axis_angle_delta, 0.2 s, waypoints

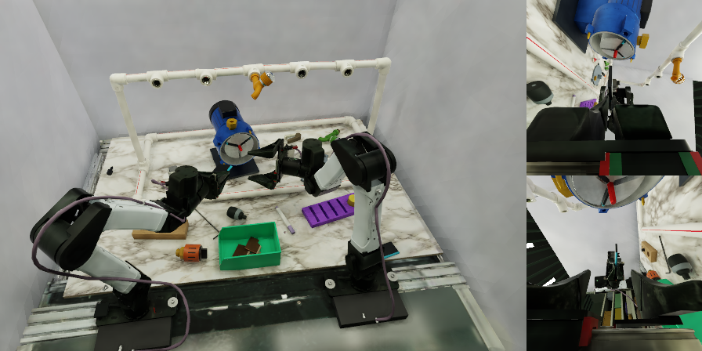R 339 -45 187, 42 91 -4, -21 6 -98, 79. L 310 52 187, 89 -40 -23, 23 -6 97, 6. Camera -425 22 886, 71 -9 -70, -12 -99 0

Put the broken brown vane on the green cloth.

right position: -2.0 -3.4 -1.4; rotation: -0.97 -0.10 0.20 10.1; gripper: 8.4
left position: -0.4 -0.3 -0.3; rotation: 0.96 -0.12 0.24 4.3; gripper: 0.0
